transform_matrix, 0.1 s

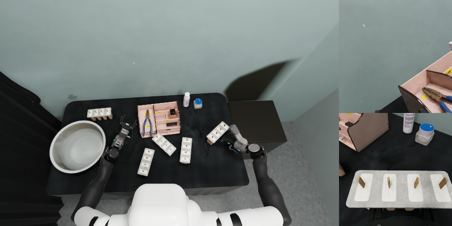R 493 -356 83, 62 56 -55, 67 -75 -1, 62. L 594 230 146, 95 -31 -8, -31 -87 -38, 72. Camera 54 -21 1227, 47 -1 -88, -2 -100 0
right matrix: 0.416 0.666 0.620 0.493 0.356 -0.746 0.563 -0.356 0.837 -0.013 -0.547 0.083; gripper: 0.062
left matrix: -0.051 -0.313 0.948 0.594 -0.384 -0.871 -0.308 0.230 0.922 -0.380 -0.076 0.146; gripper: 0.072

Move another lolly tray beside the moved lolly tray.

right matrix: 0.373 0.734 0.568 0.473 0.400 -0.680 0.615 -0.345 0.837 -0.002 -0.547 0.085; gripper: 0.020
